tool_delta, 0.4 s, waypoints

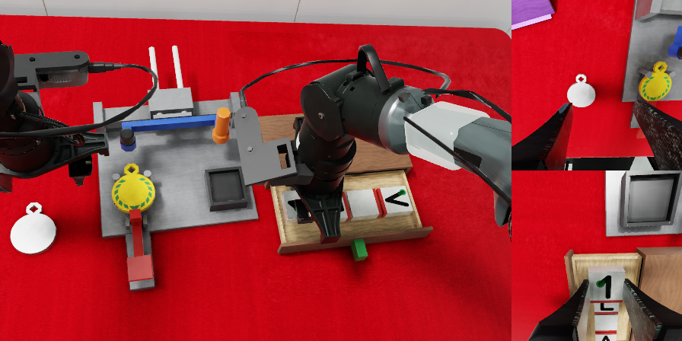R 144 635 307, -1 100 1, -17 -1 99, 40. L -177 589 297, -1 100 7, 98 0 19, 74. Camera 690, 11 87 48, 99 -13 0

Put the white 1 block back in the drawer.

R497501502500499500486 L499500500499501501501
